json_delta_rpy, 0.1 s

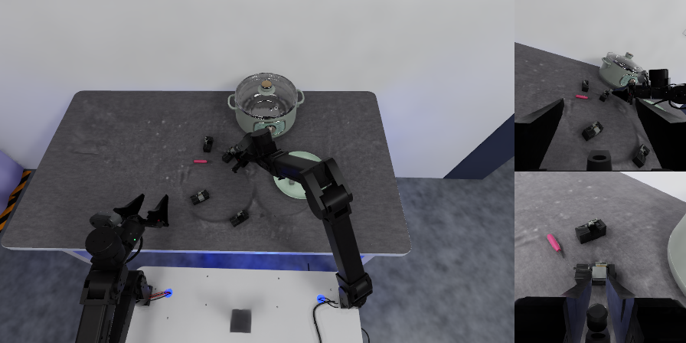R 486 46 54, 50 67 -55, 80 -60 0, 17. L 221 252 206, 94 -30 -13, -23 -89 39, 88. Camera -122 -44 926, 52 1 -86, 1 -100 -1

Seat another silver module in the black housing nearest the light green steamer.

{"right": {"position": {"x": 0.4, "y": -0.2, "z": -2.9}, "grip": 0.03}}
